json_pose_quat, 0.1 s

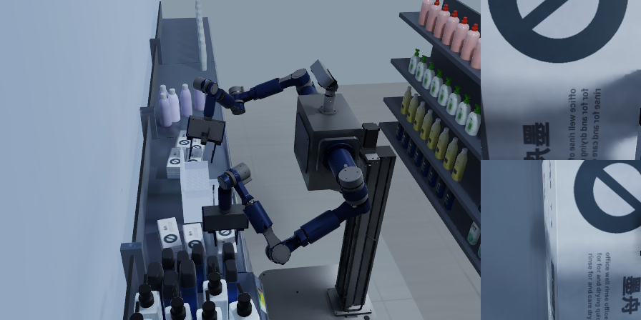R 486 -155 70, 21 24 -95, 98 -12 18, 86. L 415 306 19, -1 -17 -99, -100 0 1, 66. Camera 490 1562 1227, -8 -82 -56, -99 10 0
{"right": {"position": [0.486, -0.155, 0.070], "rotation": [0.019, -0.732, -0.662, -0.161], "gripper": 0.086}, "left": {"position": [0.415, 0.306, 0.019], "rotation": [0.064, 0.705, -0.704, 0.058], "gripper": 0.066}}

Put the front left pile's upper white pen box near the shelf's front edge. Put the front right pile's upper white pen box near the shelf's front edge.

{"right": {"position": [0.484, -0.156, 0.068], "rotation": [0.020, -0.731, -0.663, -0.158]}, "left": {"gripper": 0.055}}
